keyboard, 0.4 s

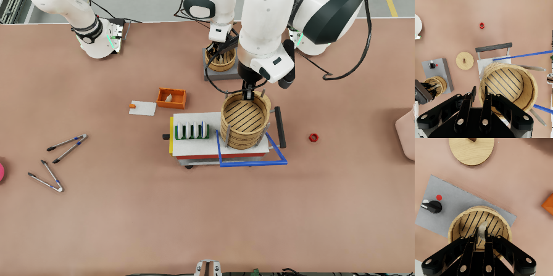R 39 854 720, -1 100 0, -85 -1 -52, 20. L 104 606 370, 1 100 0, -11 0 -99, 27. Camera 933, -2 94 35, 100 2 0

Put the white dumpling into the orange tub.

R> a11 r59 s8 e1 x20 L> a5 r48 w15 e3
